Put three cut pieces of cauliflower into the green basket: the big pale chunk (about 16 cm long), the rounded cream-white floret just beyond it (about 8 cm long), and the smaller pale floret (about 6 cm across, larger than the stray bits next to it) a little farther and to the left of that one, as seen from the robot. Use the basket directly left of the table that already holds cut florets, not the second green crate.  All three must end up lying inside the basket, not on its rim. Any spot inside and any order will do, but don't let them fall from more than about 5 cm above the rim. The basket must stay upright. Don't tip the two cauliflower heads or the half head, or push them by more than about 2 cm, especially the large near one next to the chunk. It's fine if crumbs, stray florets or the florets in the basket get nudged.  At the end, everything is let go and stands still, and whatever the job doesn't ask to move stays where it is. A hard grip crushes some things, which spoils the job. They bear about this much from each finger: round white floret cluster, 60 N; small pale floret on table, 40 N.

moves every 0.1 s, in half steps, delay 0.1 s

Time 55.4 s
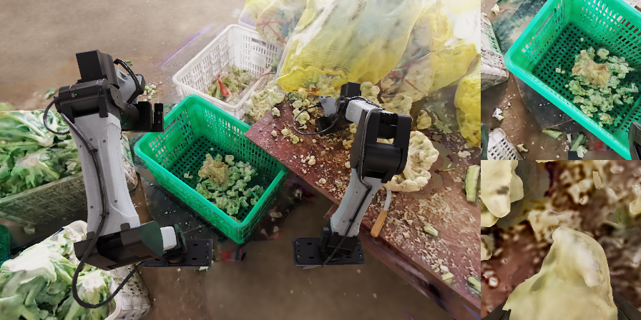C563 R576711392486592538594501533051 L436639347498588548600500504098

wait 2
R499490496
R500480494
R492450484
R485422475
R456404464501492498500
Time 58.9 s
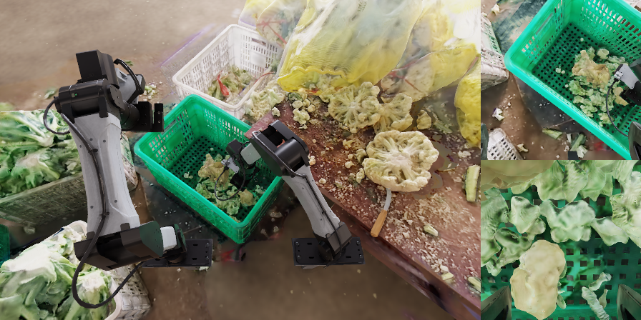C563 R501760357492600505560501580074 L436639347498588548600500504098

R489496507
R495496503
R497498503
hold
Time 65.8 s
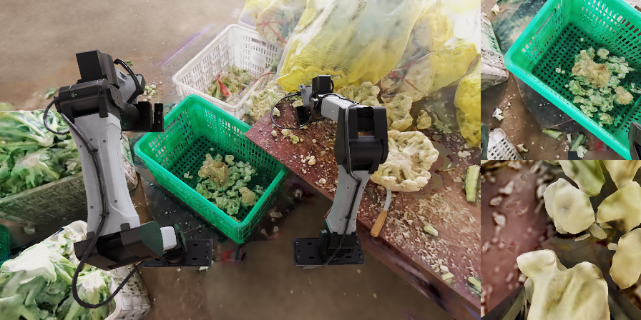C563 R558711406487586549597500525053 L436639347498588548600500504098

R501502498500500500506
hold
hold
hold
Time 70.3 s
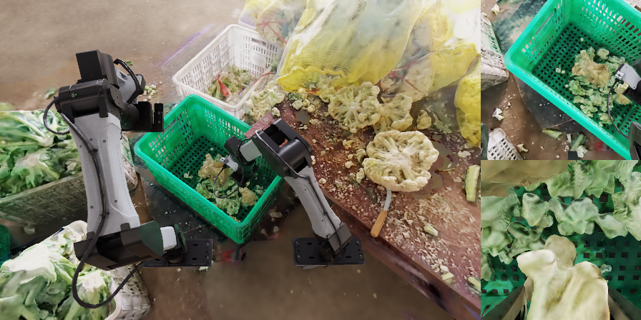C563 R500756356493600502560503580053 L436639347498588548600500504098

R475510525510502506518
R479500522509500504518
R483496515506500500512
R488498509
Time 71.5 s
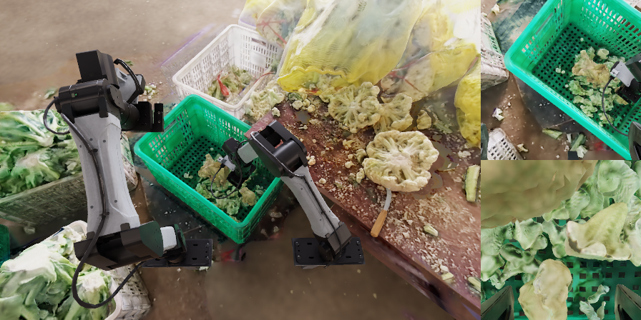C563 R497759359491599507560500580071 L436639347498588548600500504098

hold
R500490500
R500480500
R498454500500500502500
R497428503
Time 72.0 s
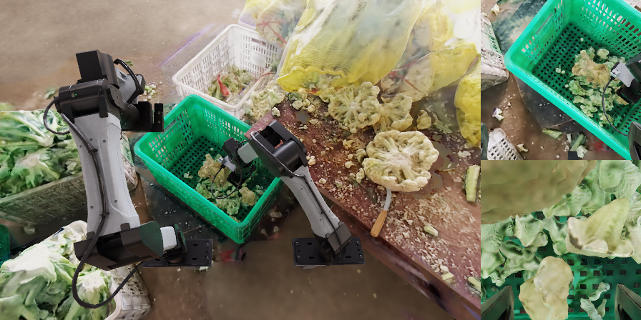C563 R497759359492599506560501580071 L436639347498588548600500504098

R494384508504500507500
R492348510506500509500
R496328507506500509500
R500324502506500507500
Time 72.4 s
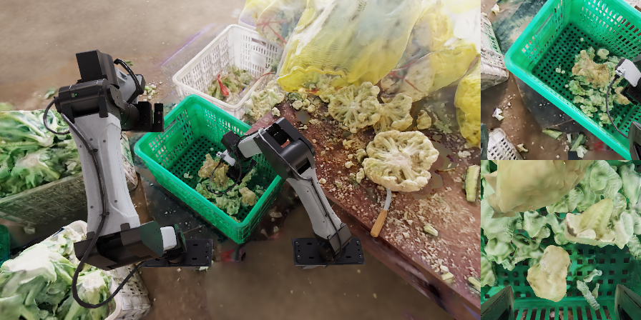C563 R496745360490599507560500580071 L436639347498588548600500504098

R509330494
R511330493501500504500
R509332496
R509334496
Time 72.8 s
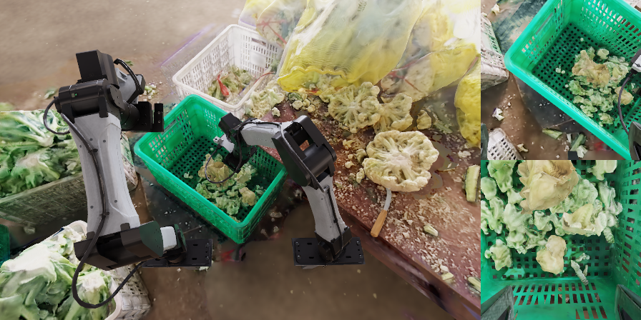C563 R496720361488599510560499580071 L436639347498588548600500504098

R510356491499500504500
R511378487
R514414484
R511434487
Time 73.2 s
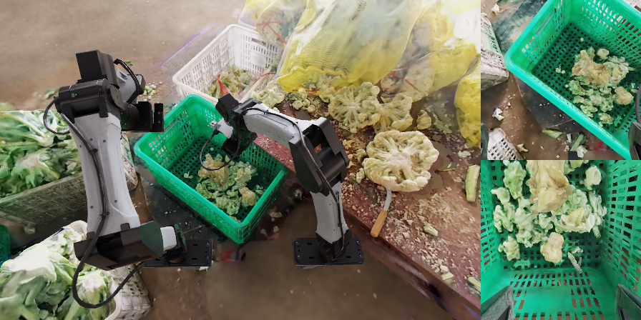C563 R495701362487598511560499580071 L436639347498588548600500504098

R510454489
R506462492
R501464498504500507500
R498464500504500509500
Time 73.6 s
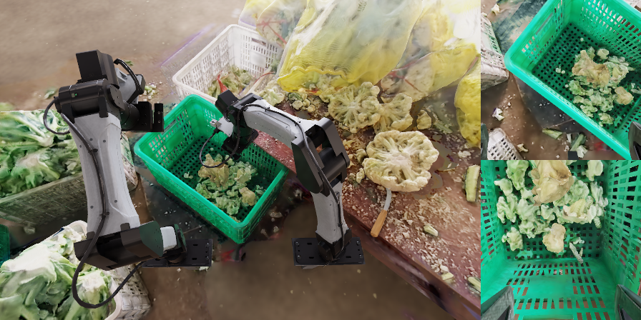C563 R496698360489599508560500580071 L436639347498588548600500504098

R499464502506500509500
R499468502506500509500
R499480502503500505500
hold
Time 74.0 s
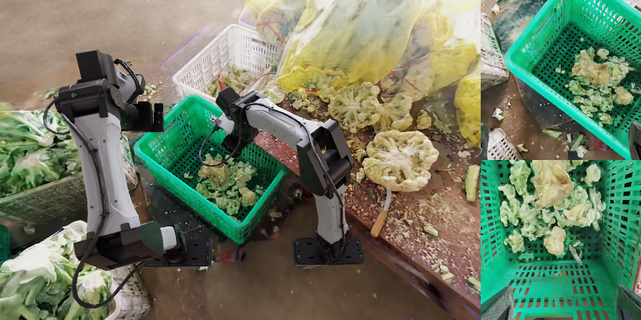C563 R496693360486598511560500580071 L436639347498588548600500504098

R502508501
R502508501
R500508500
R500508500
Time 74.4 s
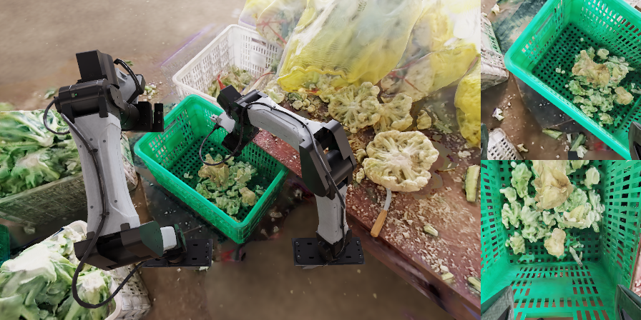C563 R496693360485598511560500580071 L436639347498588548600500504098

R500508500
R500508500
R500508500
R500508500
R500508500
R500508500
R500506500
R500506500
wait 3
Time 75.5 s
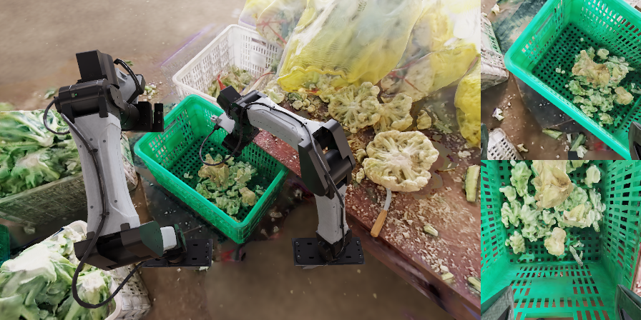C563 R496693360486598511560500580071 L436639347498588548600500504098

hold
hold
hold
hold
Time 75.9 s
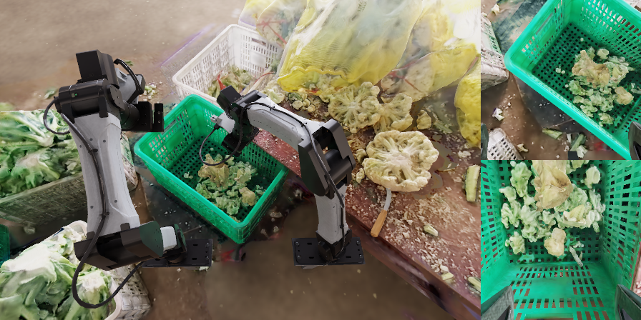C563 R496693360485598511560500580071 L436639347498588548600500504098

hold
hold
hold
hold
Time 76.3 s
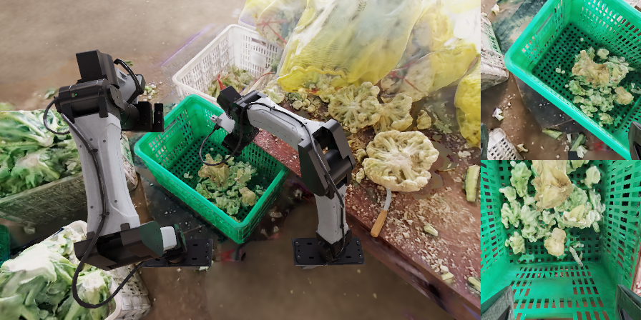C563 R496693360485598511560500580071 L436639347498588548600500504098

hold
hold
hold
hold
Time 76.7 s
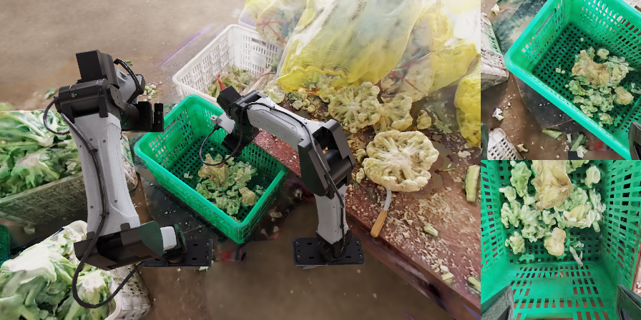C563 R496693360485598511560500580071 L436639347498588548600500504098

done
